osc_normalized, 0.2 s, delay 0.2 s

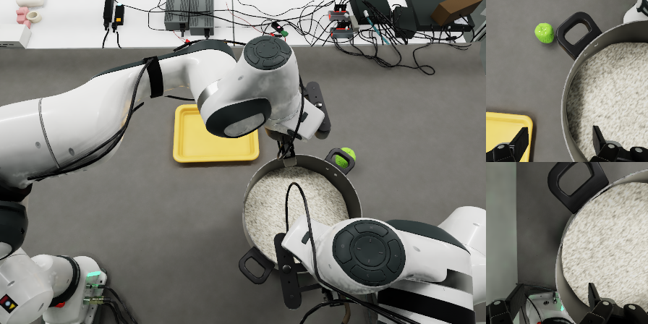R -16 -173 385, 1 -11 -99, 99 11 0, 76. L 276 -130 385, 2 -24 -97, -99 -10 1, 76. Camera -50 11 1052, 40 -4 -92, -4 -100 2

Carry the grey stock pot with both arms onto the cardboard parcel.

[0.000, 0.000, 0.000, 0.000, 0.000, 0.000, -0.69, 0.000, 0.000, -0.002, 0.000, 0.000, 0.000, -0.70]
